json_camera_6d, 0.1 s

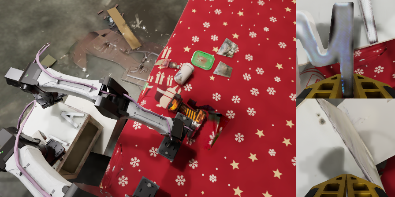R -387 10 766, -19 31 93, 81 -49 33, 0. L -335 214 674, -3 34 94, 65 -71 28, 12. Camera 1180, 0 -36 -93
{"right": {"position": [-0.387, 0.010, 0.766], "rotation": [-0.555, -0.817, 0.157, 0.809, -0.487, 0.328], "gripper": 0.000}, "left": {"position": [-0.335, 0.214, 0.674], "rotation": [-0.759, -0.618, 0.205, 0.650, -0.707, 0.278], "gripper": 0.012}}

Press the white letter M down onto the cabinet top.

{"right": {"position": [-0.396, 0.019, 0.778], "rotation": [-0.528, -0.832, 0.171, 0.828, -0.459, 0.324], "gripper": 0.000}, "left": {"position": [-0.371, 0.222, 0.692], "rotation": [-0.881, -0.452, 0.141, 0.473, -0.820, 0.321], "gripper": 0.000}}
